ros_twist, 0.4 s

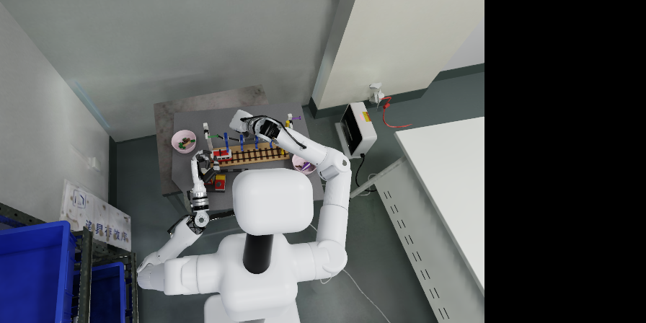R 536 -17 203, 1 4 -100, 71 71 3, 23, tips -39 128 189, -45 169 207, -50 121 152, -70 125 143, -91 131 136. L 422 104 252, 50 -71 51, 73 66 20, 14, tips 22 104 201, 22 154 212, 33 118 159, 55 122 155, 77 127 151. Camera -101 28 1124, 48 -3 -88, -11 -99 -2

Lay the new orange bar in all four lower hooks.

right_twist: {linear: {x: -0.107, y: -0.088, z: -0.037}, angular: {x: 0.35, y: 0.11, z: -0.56}}
right_gripper: {position: 0.029}
right_thumb: {thumb_x: 0.000, thumb_y: 0.000, thumb_z: 0.000}
right_index: {index_x: 0.000, index_y: 0.000, index_z: 0.000}
right_middle: {middle_x: 0.000, middle_y: 0.000, middle_z: 0.000}
right_ring: {ring_x: 0.000, ring_y: 0.000, ring_z: 0.000}
right_little: {little_x: 0.000, little_y: 0.000, little_z: 0.000}
left_twist: {linear: {x: 0.000, y: 0.000, z: 0.000}, angular: {x: 0.00, y: 0.00, z: 0.00}}
left_gripper: {position: 0.019}
left_thumb: {thumb_x: 0.000, thumb_y: 0.000, thumb_z: 0.000}
left_index: {index_x: 0.000, index_y: 0.000, index_z: 0.000}
left_middle: {middle_x: 0.000, middle_y: 0.000, middle_z: 0.000}
left_ring: {ring_x: 0.000, ring_y: 0.000, ring_z: 0.000}
left_little: {little_x: 0.000, little_y: 0.000, little_z: 0.000}
